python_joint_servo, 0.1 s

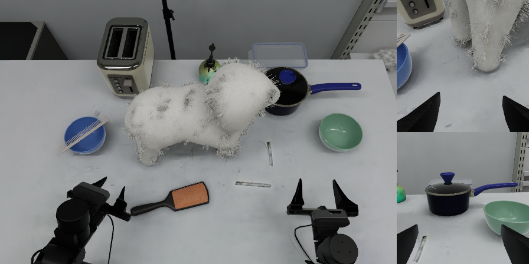R joints 0 -1 0 2 1 0, 245 -310 126, 100 -3 0, -3 -100 -2, 88. L joints -13 29 22 -23 0 11, 240 242 121, 83 -21 -52, -34 -93 -16, 57. Camera 19 -19 895, 45 3 -89, 1 -100 -3
right.servo_j([-0.005, -0.017, 0.004, 0.034, 0.020, 0.000])
right.gripper.move(0.088)
left.servo_j([-0.222, 0.504, 0.382, -0.402, 0.002, 0.188])
left.gripper.move(0.057)

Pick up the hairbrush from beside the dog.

left.servo_j([-0.305, 0.706, 0.557, -0.589, -0.003, 0.289])
left.gripper.move(0.056)
